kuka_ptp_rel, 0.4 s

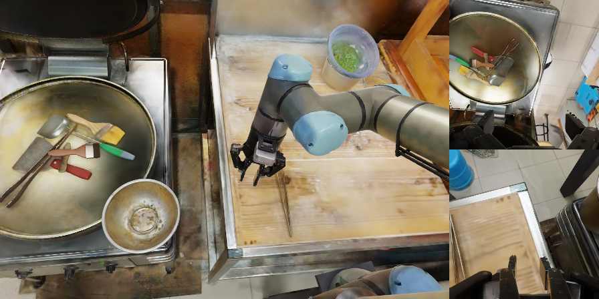R joints 94 -90 125 -110 -80 29, 336 -206 160, -27 16 -95, 43 90 3, 31. L joints 73 -127 112 -105 -82 -14, 376 476 493, 50 1 -87, -1 100 0, 87. Camera 79 1 830, 45 -21 -87, -23 -97 12

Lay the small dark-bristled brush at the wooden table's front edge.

R: PTP_REL {A1 10.12, A2 9.08, A3 -8.00, A4 -9.91, A5 4.38, A6 26.45}
R: GRIP(31.2)
L: GRIP(87.6)
